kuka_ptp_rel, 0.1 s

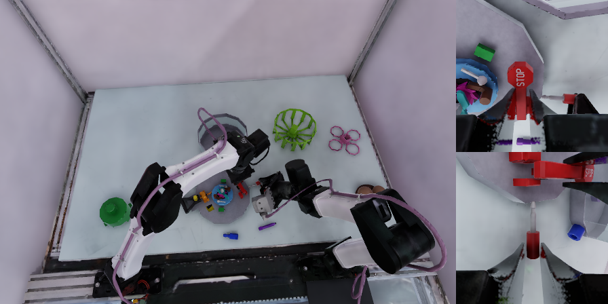R joints 24 83 22 17 -32 -91, 280 -124 35, 35 72 -60, 63 29 72, 12. L joints -52 130 109 -65 -16 -76, 287 -42 60, 26 10 -96, 41 -91 2, 11. Camera -91 5 923, 49 -2 -87, -7 -100 -1

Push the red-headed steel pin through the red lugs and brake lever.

R: GRIP(0.0)
L: PTP_REL {A1 0.00, A2 -0.02, A3 0.09, A4 -0.07, A5 0.00, A6 0.00}
L: GRIP(0.0)
